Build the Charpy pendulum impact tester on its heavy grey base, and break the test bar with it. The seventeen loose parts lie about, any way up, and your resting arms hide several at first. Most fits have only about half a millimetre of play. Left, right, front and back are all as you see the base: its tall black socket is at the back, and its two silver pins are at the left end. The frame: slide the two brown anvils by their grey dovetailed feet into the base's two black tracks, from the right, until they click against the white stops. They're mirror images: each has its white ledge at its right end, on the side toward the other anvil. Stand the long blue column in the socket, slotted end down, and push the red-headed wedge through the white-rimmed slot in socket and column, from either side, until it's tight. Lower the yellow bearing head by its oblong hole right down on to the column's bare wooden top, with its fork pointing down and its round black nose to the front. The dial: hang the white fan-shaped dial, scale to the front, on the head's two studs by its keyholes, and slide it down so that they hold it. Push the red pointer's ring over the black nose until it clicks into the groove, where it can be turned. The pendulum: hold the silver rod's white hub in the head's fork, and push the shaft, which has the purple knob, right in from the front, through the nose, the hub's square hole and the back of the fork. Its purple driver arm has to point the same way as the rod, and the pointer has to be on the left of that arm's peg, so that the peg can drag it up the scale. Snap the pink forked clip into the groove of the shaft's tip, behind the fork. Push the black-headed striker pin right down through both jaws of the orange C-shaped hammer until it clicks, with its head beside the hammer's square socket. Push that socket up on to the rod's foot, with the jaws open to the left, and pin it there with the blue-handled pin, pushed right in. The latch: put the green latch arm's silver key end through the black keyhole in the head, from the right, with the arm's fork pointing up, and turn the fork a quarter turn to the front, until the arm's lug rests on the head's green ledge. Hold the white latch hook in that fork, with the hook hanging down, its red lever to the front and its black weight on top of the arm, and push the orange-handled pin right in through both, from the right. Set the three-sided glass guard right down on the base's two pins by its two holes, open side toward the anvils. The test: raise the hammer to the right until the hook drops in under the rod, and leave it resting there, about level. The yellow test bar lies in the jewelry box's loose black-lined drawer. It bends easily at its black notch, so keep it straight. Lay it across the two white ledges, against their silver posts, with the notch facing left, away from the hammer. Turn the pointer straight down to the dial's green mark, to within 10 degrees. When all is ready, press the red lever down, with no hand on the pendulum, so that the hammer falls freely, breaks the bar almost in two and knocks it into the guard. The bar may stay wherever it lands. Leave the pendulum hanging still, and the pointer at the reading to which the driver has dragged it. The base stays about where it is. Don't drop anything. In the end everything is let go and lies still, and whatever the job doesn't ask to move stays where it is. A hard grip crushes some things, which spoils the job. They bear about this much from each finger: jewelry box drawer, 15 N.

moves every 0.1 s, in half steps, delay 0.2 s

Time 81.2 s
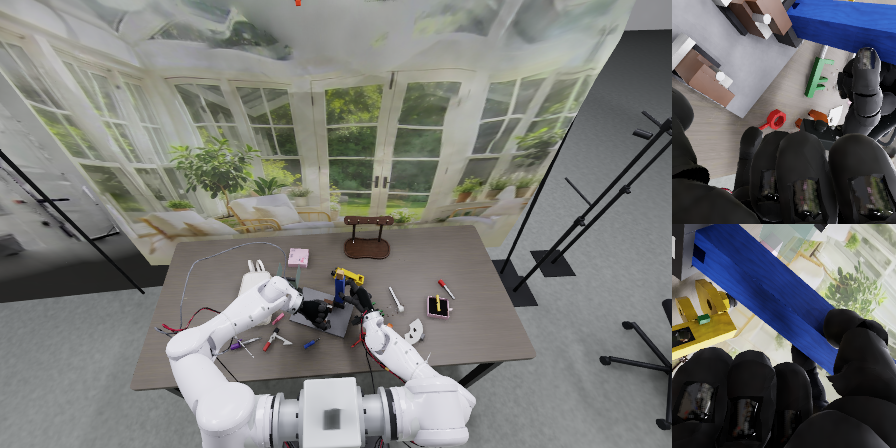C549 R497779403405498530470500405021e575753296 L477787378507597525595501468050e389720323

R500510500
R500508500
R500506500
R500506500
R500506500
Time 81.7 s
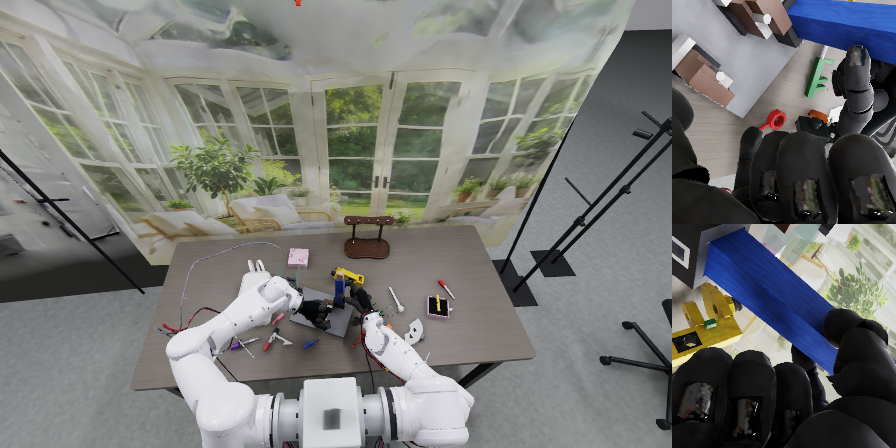C549 R497781403405499530470500405021e574753296 L477787378507597525595501468050e389720323

R500506500
R500506500
R500506500
R500508500
R500508500
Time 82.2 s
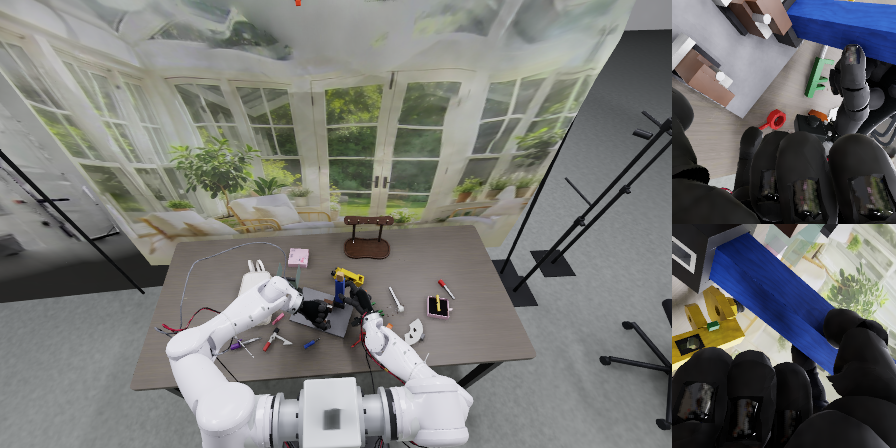C549 R497782403405498530470500405021e573753296 L477787378507597525595501468050e389720323

R502506500
R500500500500500500490
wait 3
R500500500500500500519
R500500500500500500519
R500500500500500500515
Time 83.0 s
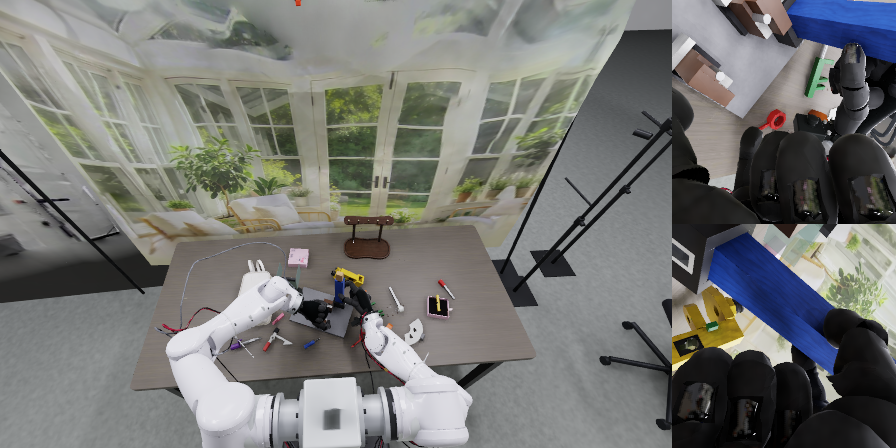C549 R497782403405498530470500404021e573753296 L477787378507597525595501468050e389720323

hold
hold
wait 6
R518490495
R537478488
R561480487496504496494
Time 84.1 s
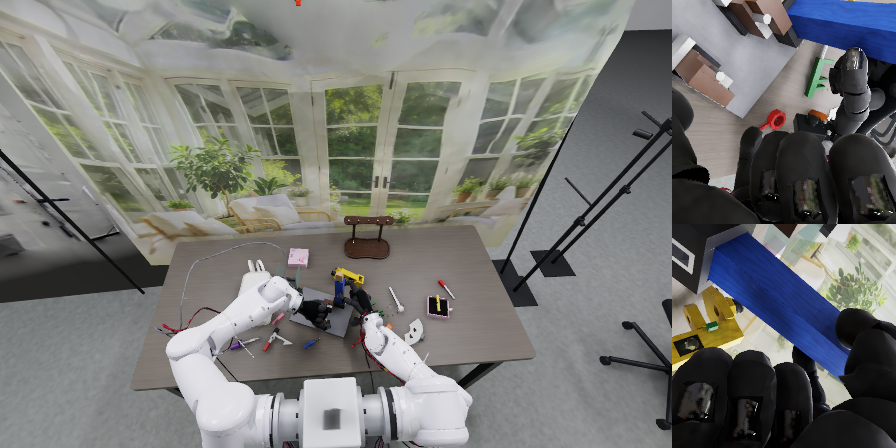C549 R497782403404497529471500404033e574753296 L477787378507597525595501468050e389720323

R571486490494506494494
R550492493496504496500
R550502499494506492500
R562512503489510487500
R554510503491508489500
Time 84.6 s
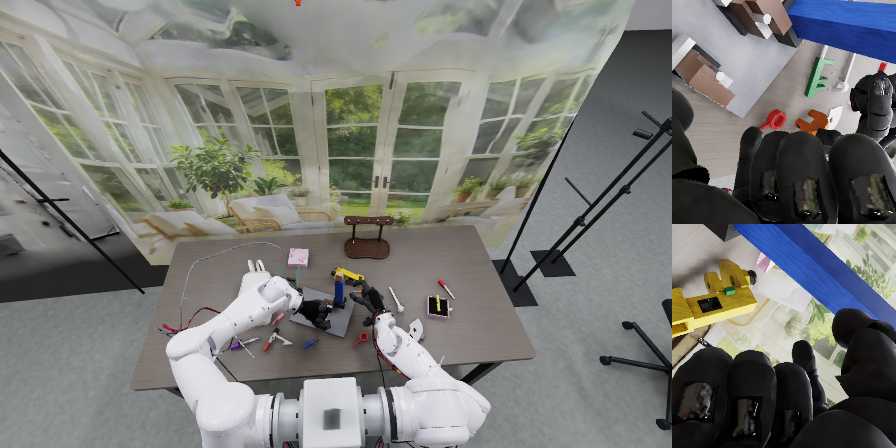C549 R509778401405501533467499405030e583748292 L477787378507597525595501468050e389720323

R552510503492508492500
R562514505489510489500
R554512505491508489500
R552510505491508489500
R562514505489512487500
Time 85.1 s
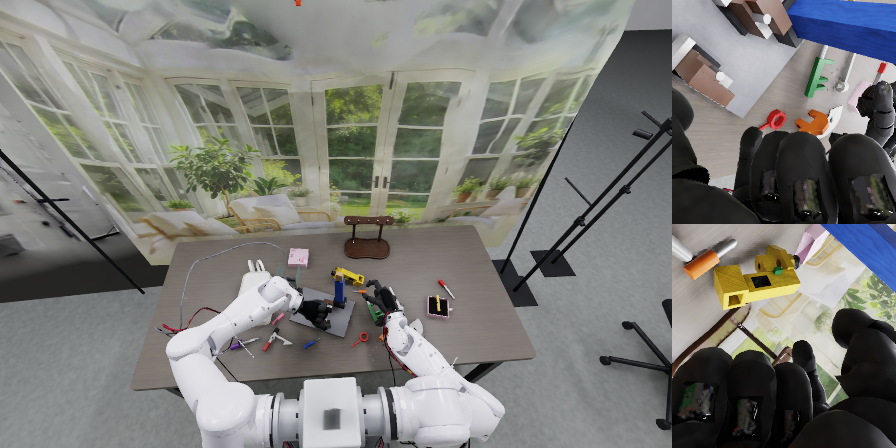C549 R522781403409512539460495408030e590744289 L477787378507597525595501468050e389720323

R552510505493510490500
R552510503491508489500
R562516505489510487500
R554510505493508490500e513488491
R550512505491508489500
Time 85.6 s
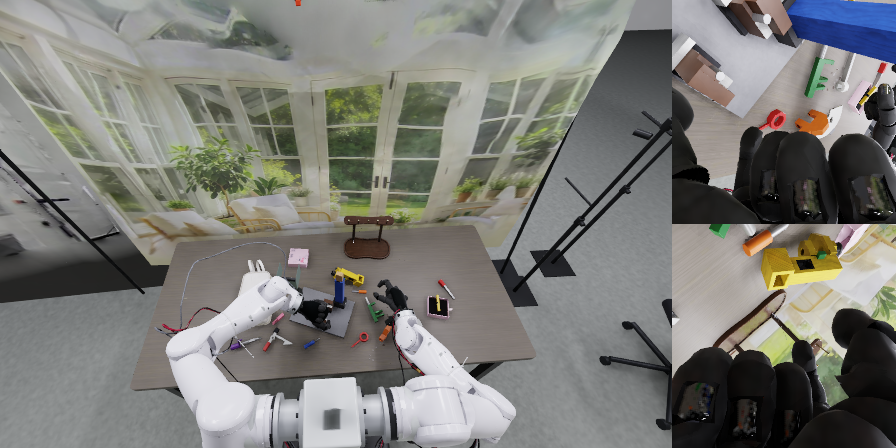C549 R536784404415525545451491413030e595740287 L477787378507597525595501468050e389720323

R562516505489512487500
R552510505493510490500
R552510505491508489500
R560516505487510489500
R552510507493510490500
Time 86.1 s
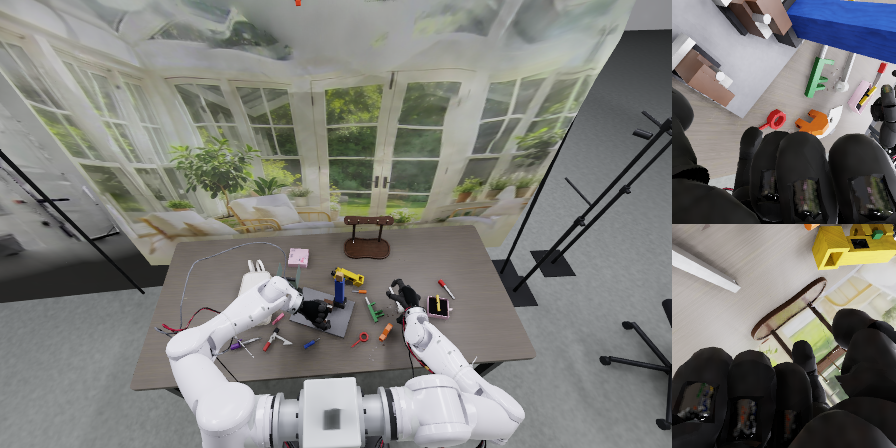C549 R549786406421536550444491418030e598737286 L477787378507597525595501468050e389720323

R554510507493510490500
R564514508489510487500
R554510507491508489500
R554508509493510490500
R564512510489512487500
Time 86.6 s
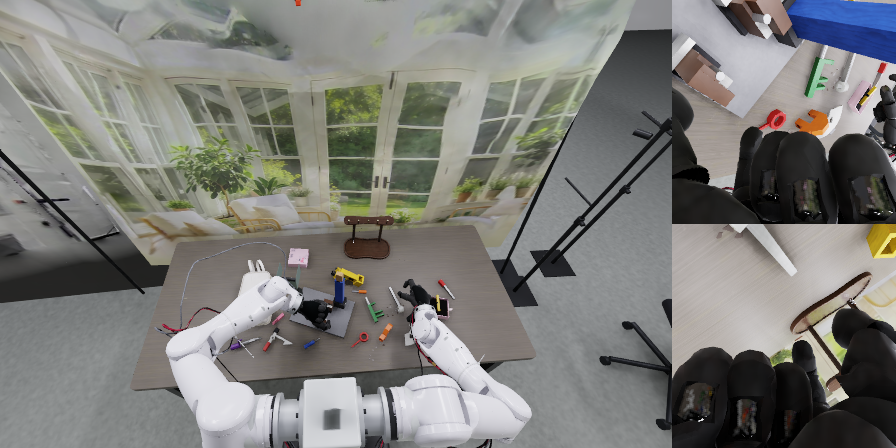C549 R562790407429548552436488424030e601733287 L477787378507597525595501468050e389720323

R554508509491510489500
R554506509493508490500
R562514507489510487500
R554510507491510489500
R552508509493510490500
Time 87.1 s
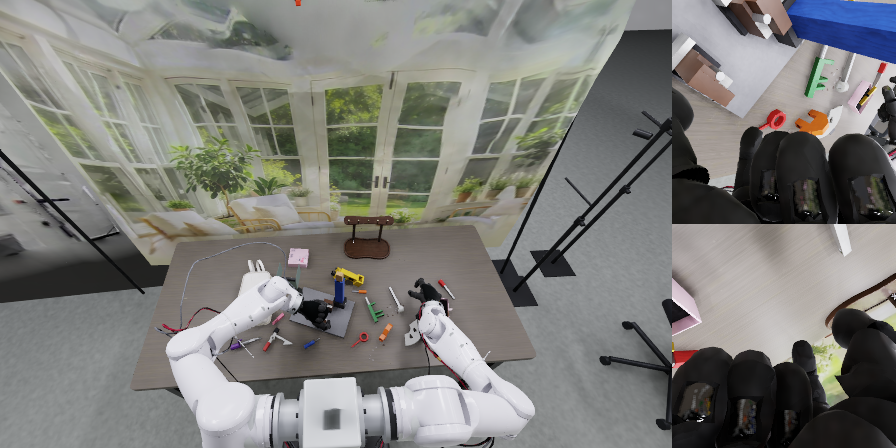C549 R574792409438558553430489430030e603731288 L477787378507597525595501468050e389720323

R562514509491510487500
R552510507493508490500
R554508507491510489500
R564514508489512487500
R552508509493508490500
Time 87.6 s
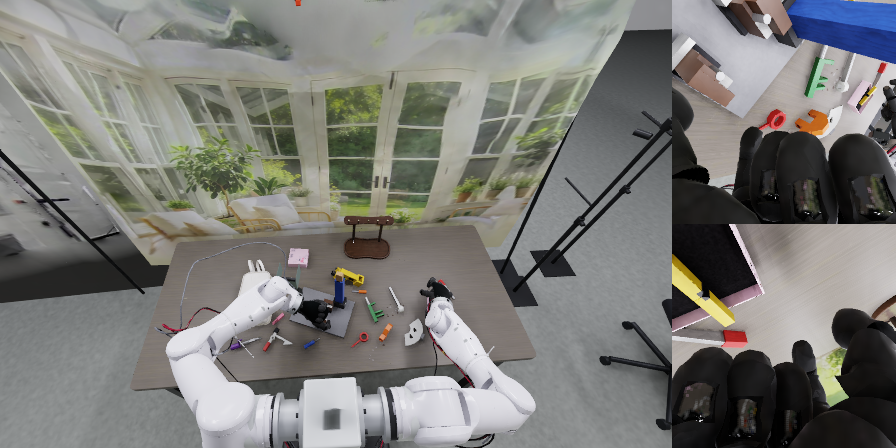C549 R589796411450569553422491438030e603729291 L477787378507597525595501468050e389720323

R552508509491508489500
R562514507489512487500
R552508509493510490500e493506514
R546510509492508492500
R548512509490510491500
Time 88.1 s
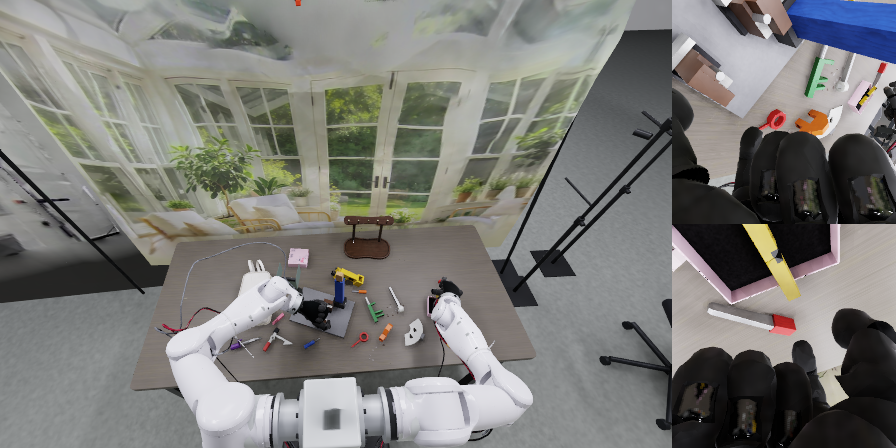C549 R604799413462578550416494445030e603729295 L477787378507597525595501468050e389720323

R552508509493510490500
R528504506496504494500
R522506503496504496500
R524508503494506496500
R524506503496506496500
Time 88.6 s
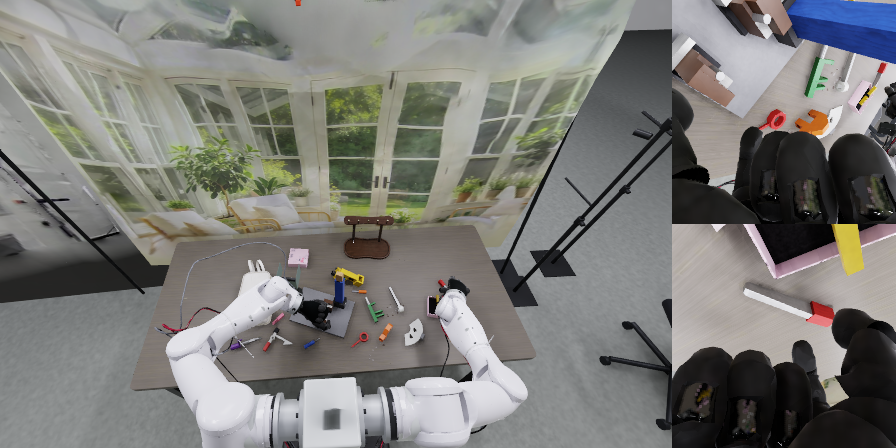C549 R613800414470583548413497450030e601730299 L477787378507597525595501468050e389720323

R520504503496504496500
R516504501
R516504503498502498500
R514504503496502498500
R514504503496504498500
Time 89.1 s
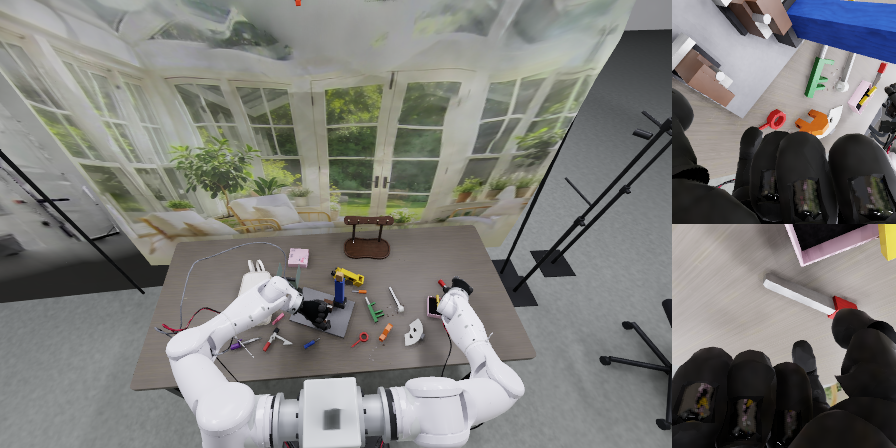C549 R618802415475585546411499454030e600730301 L477787378507597525595501468050e389720323

R512502503
R506502500
hold
hold
hold
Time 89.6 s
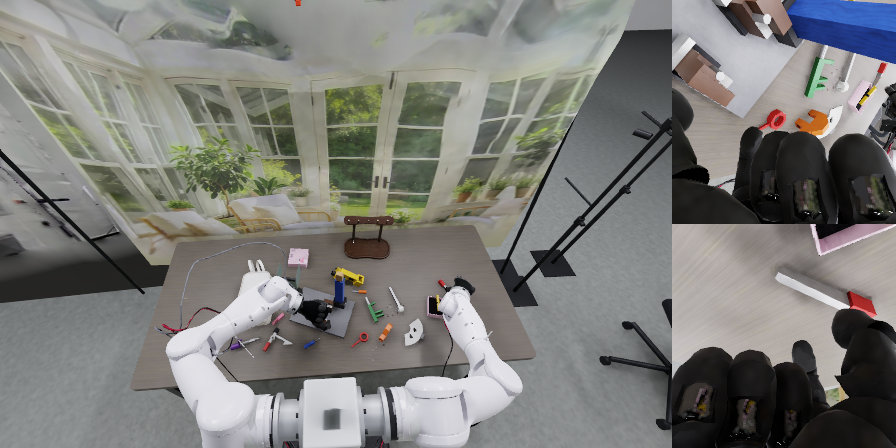C549 R621802415477586545410499456030e600730303 L477787378507597525595501468050e389720323

R498508502
R498512504500498498500
R496516504
R496514504
R498510504
R498508504
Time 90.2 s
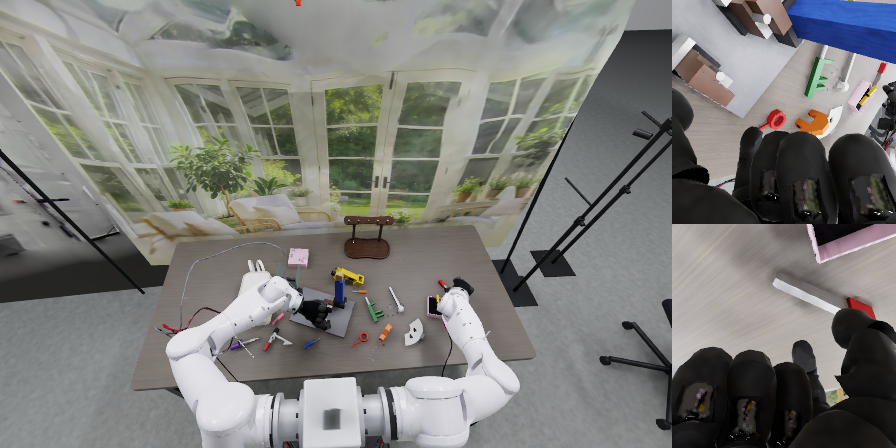C549 R621804416477586545411500455030e599731304 L477787378507597525595501468050e389720323

R500510506500500498500
R498514506
R496514506
R498510504
R498510504
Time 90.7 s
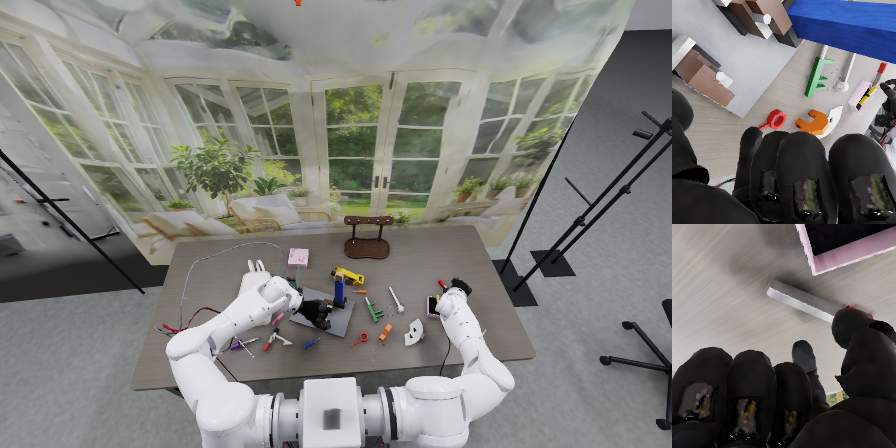C549 R620807417478587545411501455030e596733306 L477787378507597525595501468050e389720323

R500512504
R498514504
R498510502
R498510504
R498512506
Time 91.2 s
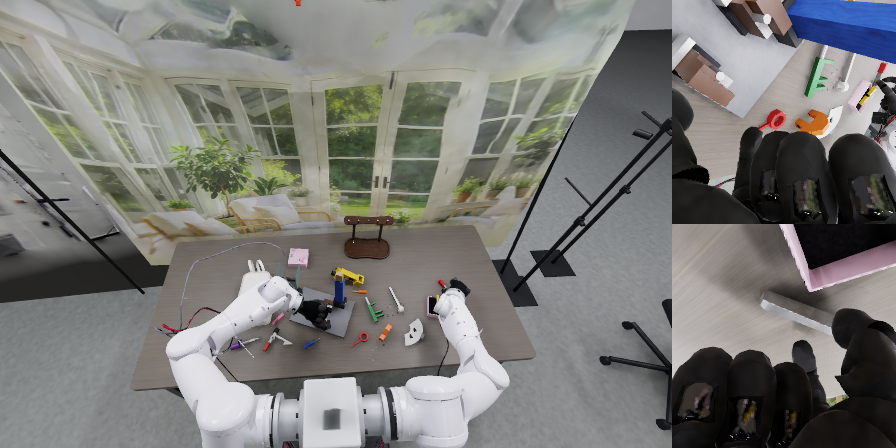C549 R620810418478587545411500455030e594734307 L477787378507597525595501468050e389720323

R498514506
R500508504
R500506502502500498487
R500504502502500498487
R498508500
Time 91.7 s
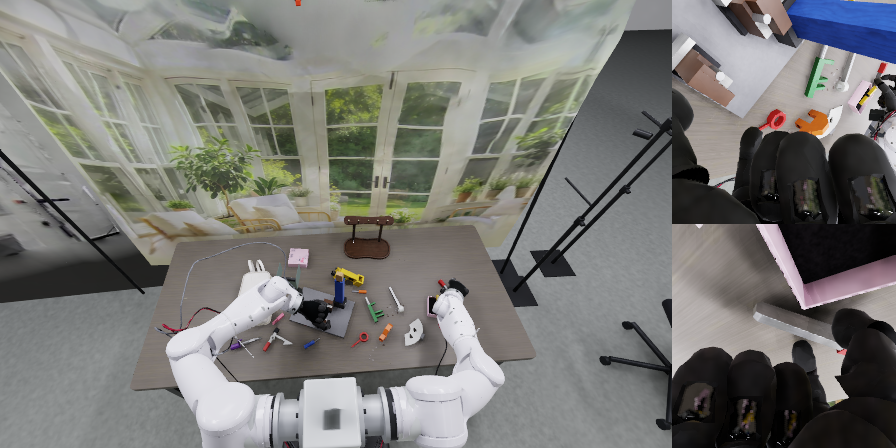C549 R619813419478587545411501455026e592735309 L477787378507597525595501468050e389720323

R500508500
hold
hold
R500500500
hold
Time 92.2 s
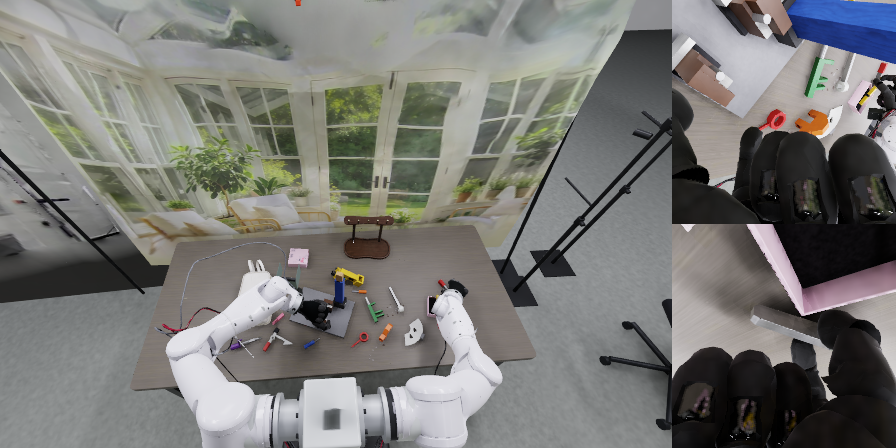C549 R619814419478586545411502455015e591736310 L477787378507597525595501468050e389720323

hold
hold
R500500500500500500485
R500500500500500500485
hold
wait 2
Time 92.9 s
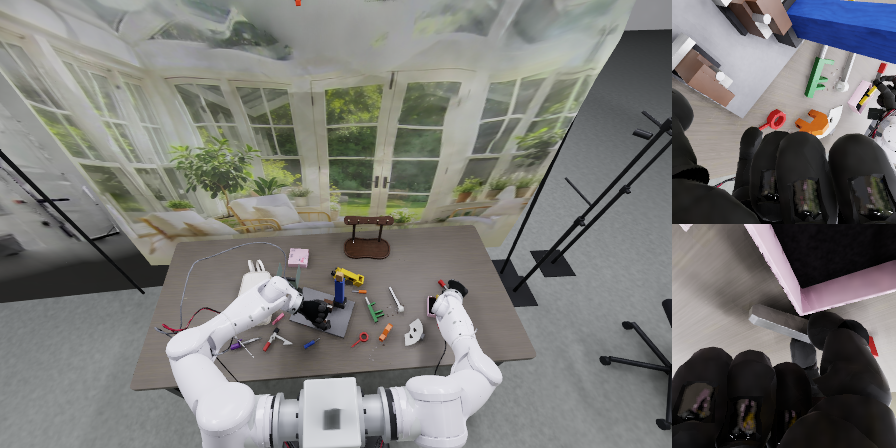C549 R619814419478586545411502455005e591736310 L477787378507597525595501468050e389720323

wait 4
R500478500 L523490485489498487479
R500454500 L548480471477496477479
R486436495508492502498 L556478467476496473491
R469436488514486505498 L554478467475494475500
R475460487510490503498 L533486480485496483500
R467466486512486503498 L531484482485496483500
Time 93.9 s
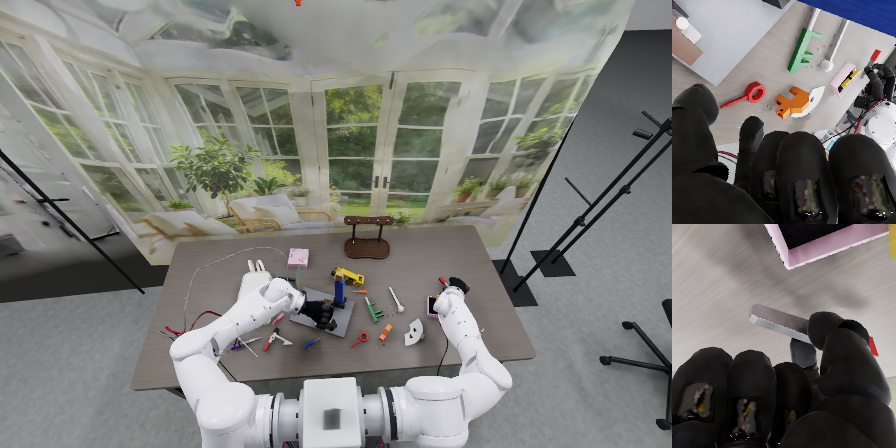C549 R617805419476585547412502452005e596733305 L485783372522597512594482472030e391723323

R455458483516482505498 L537474480479494477500
R465468484512486505498 L531480484485496483500
R463468482512484505498 L527480485485496483500
R453460479518480507498 L531470484479496477500
R463468484514484505498 L525478487485498481500
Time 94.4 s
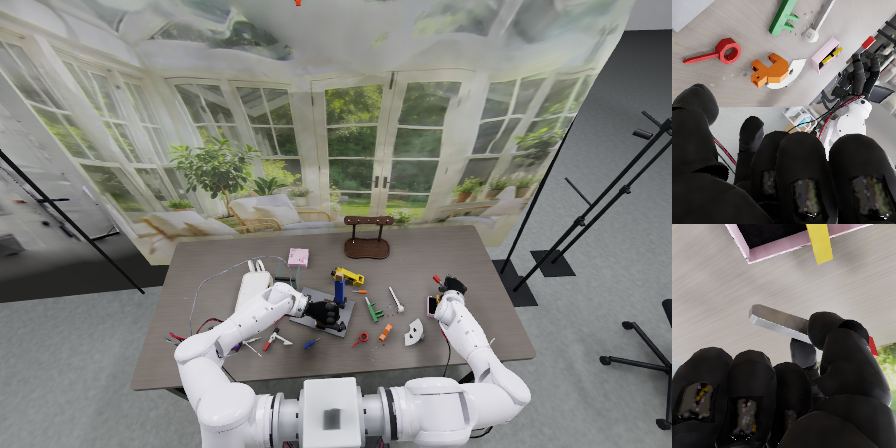C549 R608796416467578553418504442005e603729296 L493778367537593499591464479030e393727321

R463472482512484505498 L523478491485496483500
R453462481518482505498 L529470490479494477500
R463470484514486505498 L523476489485496481500
R457472480514482505498 L521476491483496481500
R445458477520478507498 L523462491477494475500
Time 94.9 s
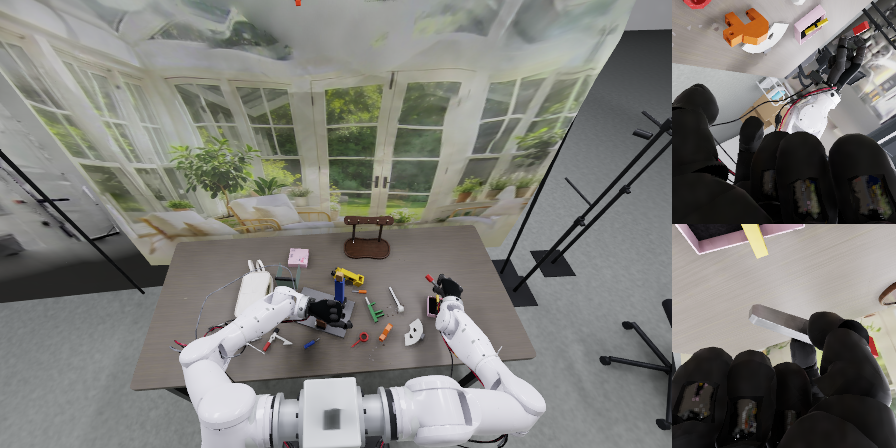C549 R597787412455569557428509432005e607724289 L500771364553584486583446490030e395731320

R435456472522474509498 L522458493476492471500
R435458472522474509498 L520460495476492471500
R435458474524474507498 L516462501476492471500
R433458474524474507498 L512460503476492471500
R435462474522476507498 L506464506478490473500
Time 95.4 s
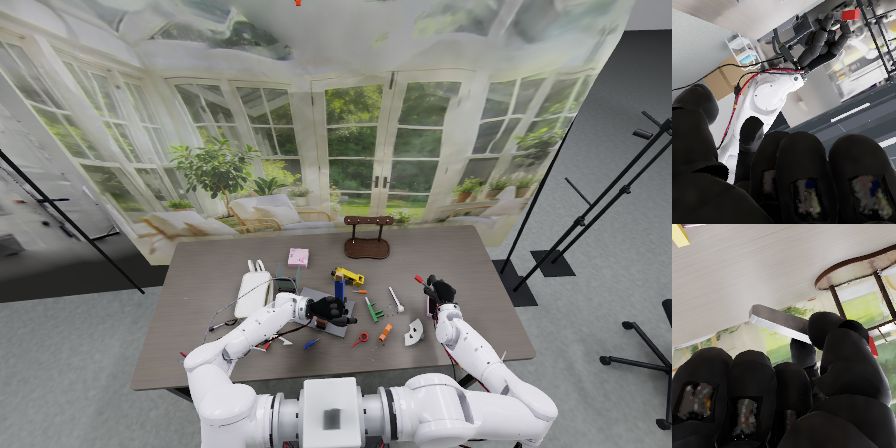C549 R582777406439554557442518421005e610719284 L505761363572565475569427507030e398736317

R439466475520476507498 L502466506479490473500e513526477
R457478484514484507498e497510490 L500478506485494481500
R459478484514484507498e492514492 L498478508485494481500
R447468481520480509498 L495470514481492477500
R459474486516484507498 L495478510485494483500
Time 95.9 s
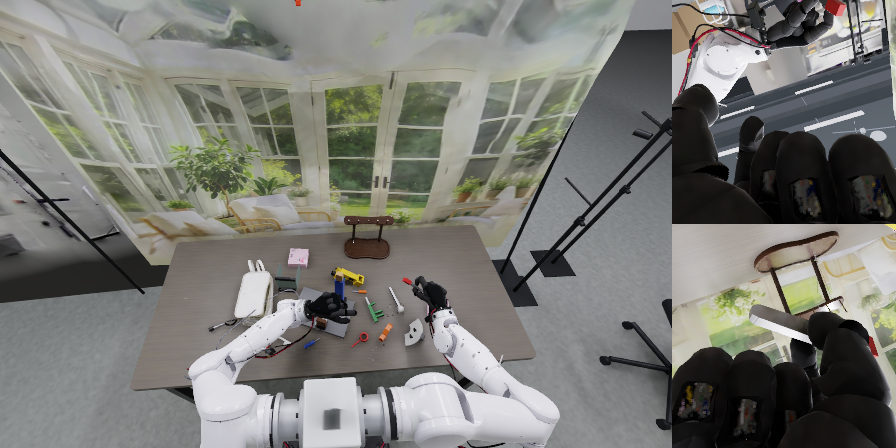C549 R569769401426542553456529415005e610719283 L506754364584545471552418523030e400740314

R457478486514484507498 L493480510487494481500
R447468481520480507498 L489474513483492477500
R457474486516484507498 L491484510485494481500
R459476488516484507498 L487484511485492481500
R447470483520480507498 L483480517481490477500
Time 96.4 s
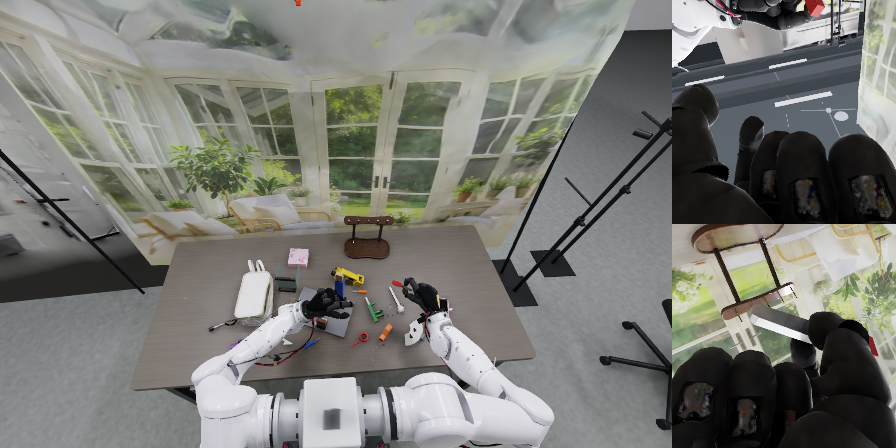C549 R556762396415529544469540414005e608723282 L504747367593523471533414539030e402744310

R457476488516484507498 L485486513487492481500
R457476488516484507498 L481488515487492481500
R447470483520478507498 L473484522483490477500
R457476486516482507498 L479490517487492483500
R457476488516484507498 L479492515487492481500
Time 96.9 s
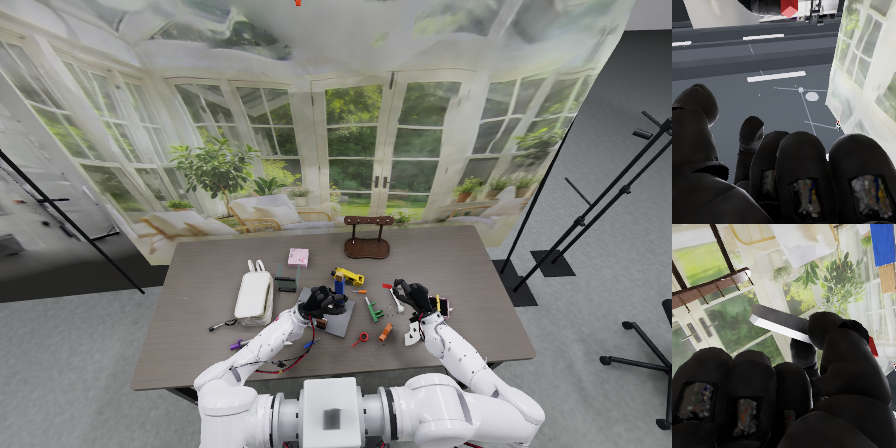C549 R544756392408519533481551416005e605728284 L499743371597503477515416552030e404747307

R445472483520480509498 L473486521483490477500
R455476487516484509498 L479490515485492481500
R455478487518482509498 L492496506494496492500e511512483
R445474483522478509498 Le511510489
R455478489516484507498
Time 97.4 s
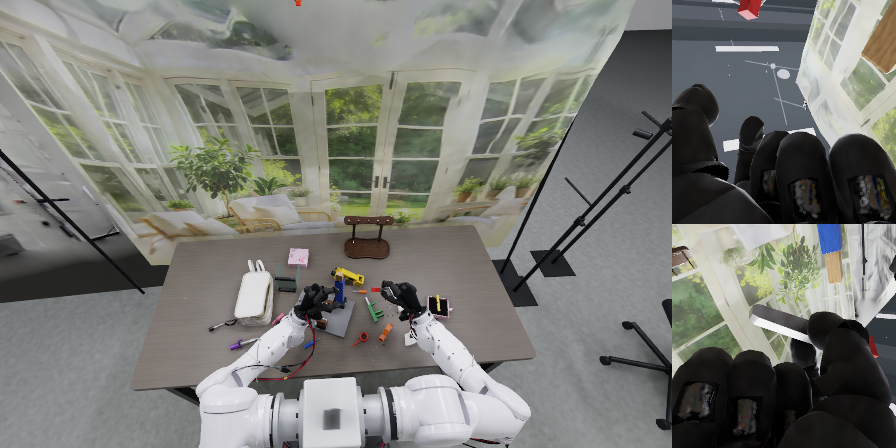C549 R534751388403511521489561421005e601733287 L494740375598486484499422562030e406749304

R459480490516484507498
R455482485518482507498
R455482487516484507498
R474488495508490504498
R480490495508492504498
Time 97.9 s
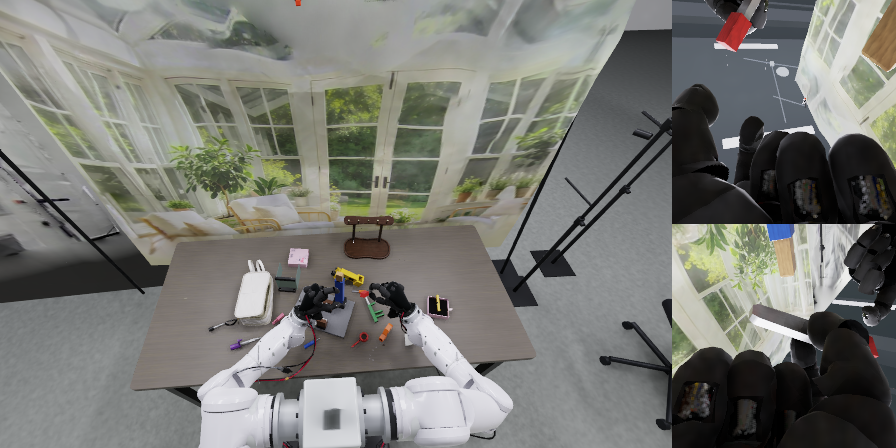C549 R521746384400503504499573431005e594740293 L494740375598484485497422562030e407750302

R478490493508492504498
R476490493508492504498
R480490495508492504498
R484492497506494504498
R486492497506494502498 Le506506492
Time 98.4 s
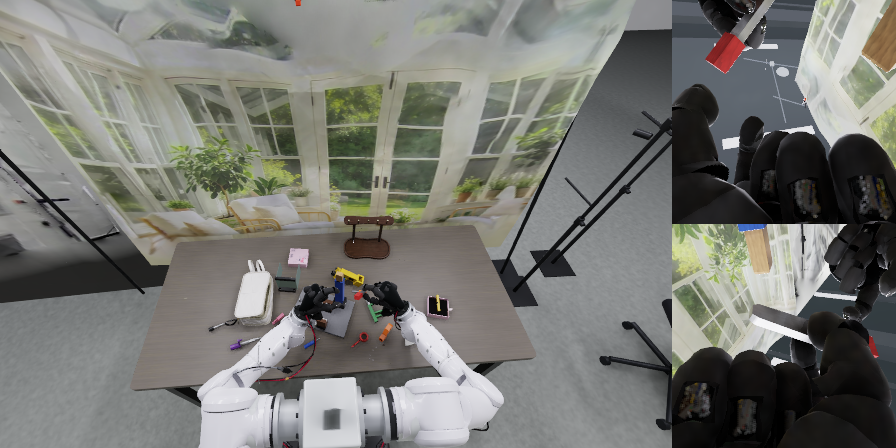C549 R515744382400500497502577437005e590743297 L494740375598485485497422562030e407750302

R486492495506494502498 Le507506490
R486492495506494502498
R488494495504496502498
R494496500
R498496500e506494508
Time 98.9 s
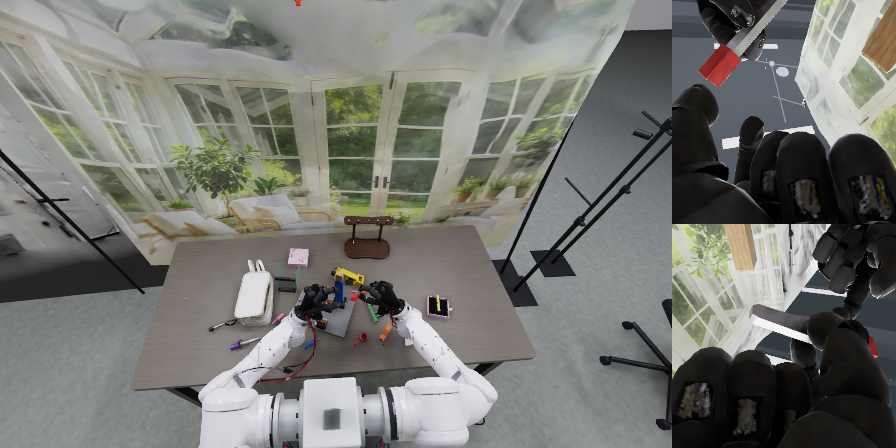C549 R512743381400499492504580440005e588744299 L494740375598484485497422562030e408751301

Re506492506
hold
hold
R502496500
hold
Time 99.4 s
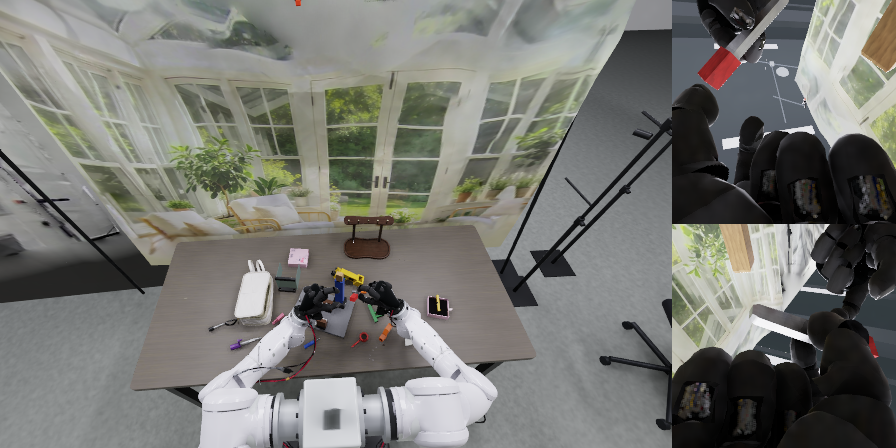C549 R511743381400498492504580440005e588743300 L494740375598485485497422562030e408751301

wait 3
L516498499
L530496496502498502500
L538494494504498502500
L537494492
L524496495
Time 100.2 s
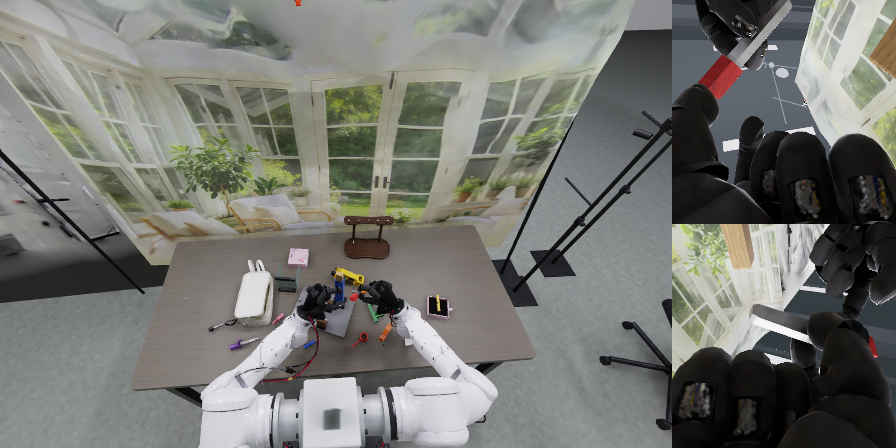C549 R511743381400498492503580441005e588743300 L497740375598486485498421561030e410752301

L518498497
L516498497
L520498497
L518498497
L512498497
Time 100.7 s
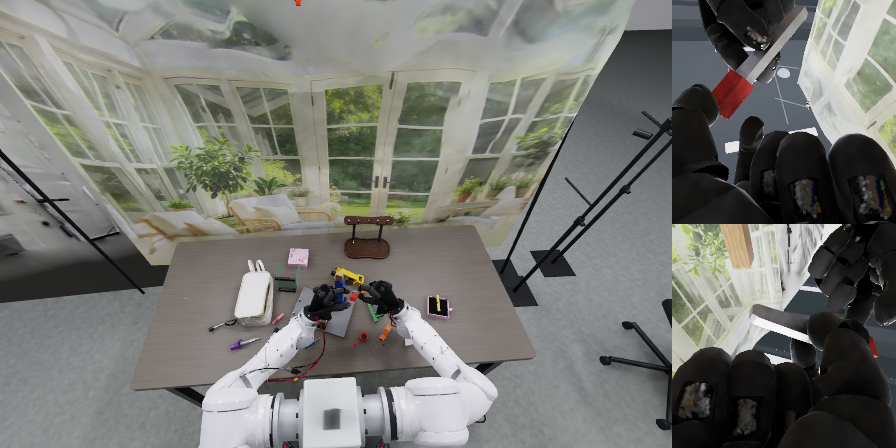C549 R511743381400498492503580441005e588743300 L503739374598486485498421561030e412752302

L510500499
L514498497
L514498497
L508498498502500500492
L506500498502500500492
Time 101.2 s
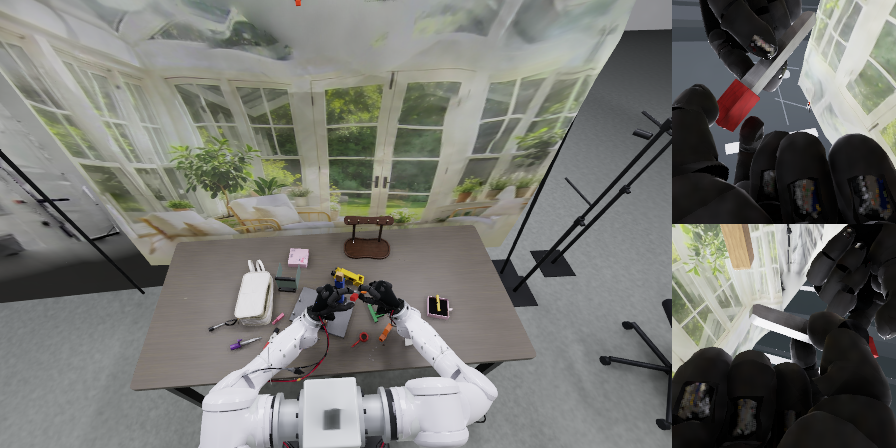C549 R511743381400498492503580441005e588743300 L506738374598486485498421561030e414753302

L506500498
L506500498
L504498498
hold
hold
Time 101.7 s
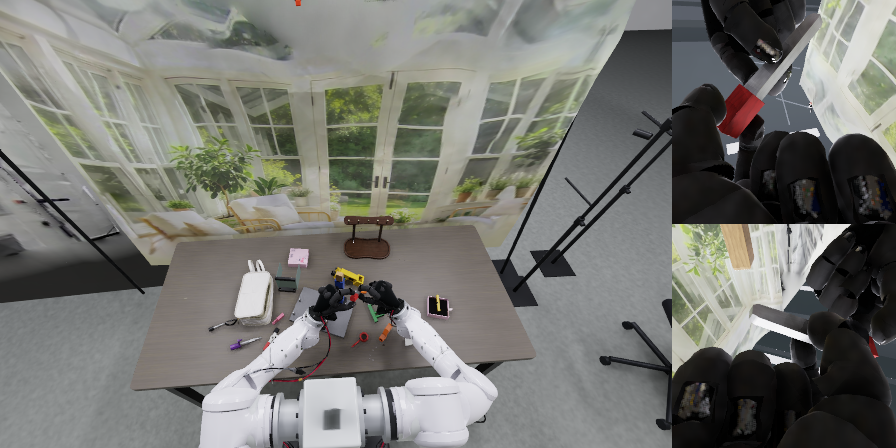C549 R511743381400498492503580441005e588743300 L507738373598486485498420560023e415753302

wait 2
L500500500500500500478
L500500500500500500478
L500502502500500502490
L500502502500500502490
L500502500500500500491
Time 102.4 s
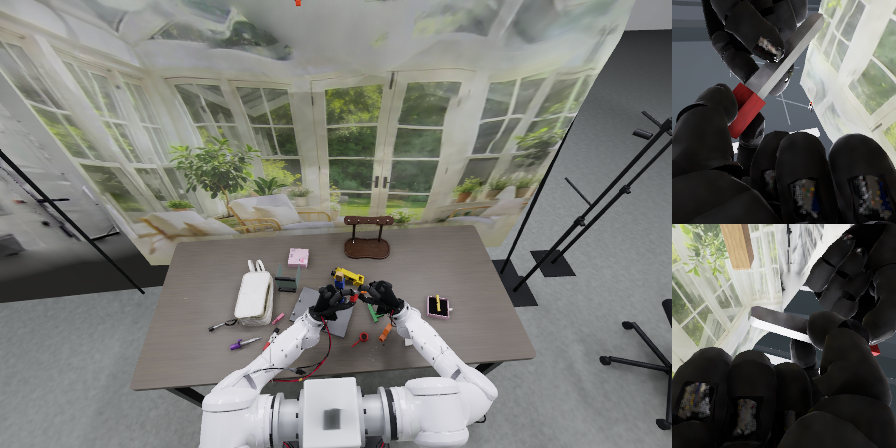C549 R511743381400498492503580441005e588743300 L508738373598486485498420560013e415753303

hold
hold
hold
hold
R498500500500500500518
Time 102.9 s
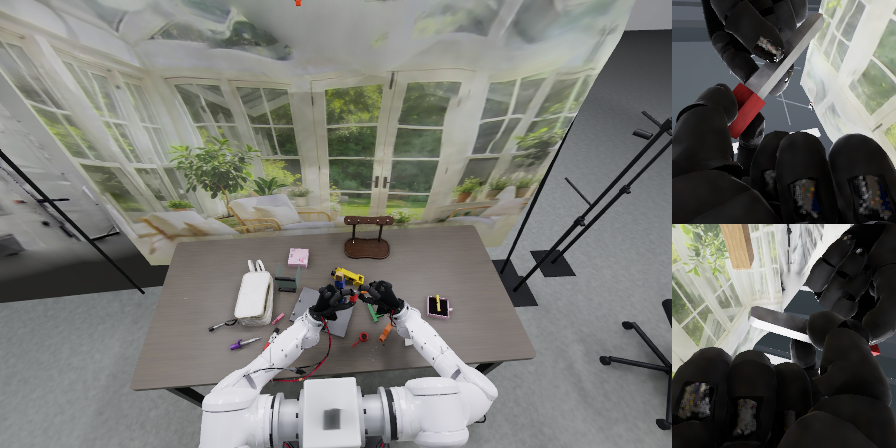C549 R511743381400498492503580441005e588743300 L508738373598486485498420560013e415753303

R500500500500500500518
R500500500500500500512
hold
hold
hold
hold
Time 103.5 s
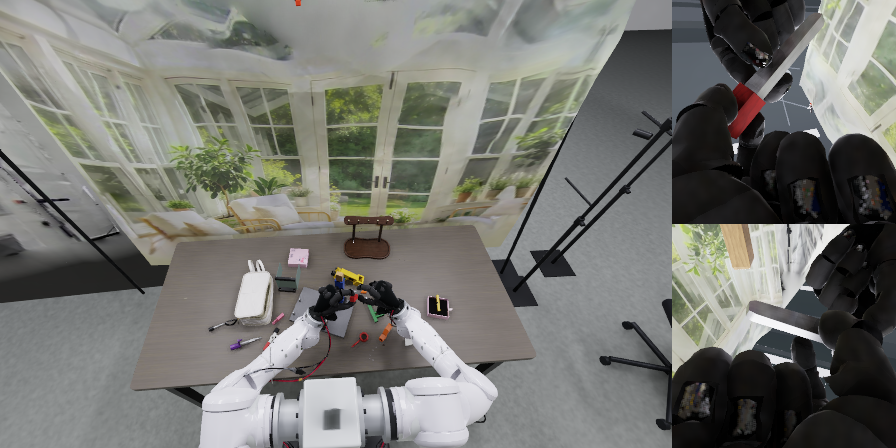C549 R511743381400498492503580441017e588743300 L508738373598486485498420560013e415753303

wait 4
R516500501
R532500502
R540502504
R534504504
R528502504
R518500503
R514500503
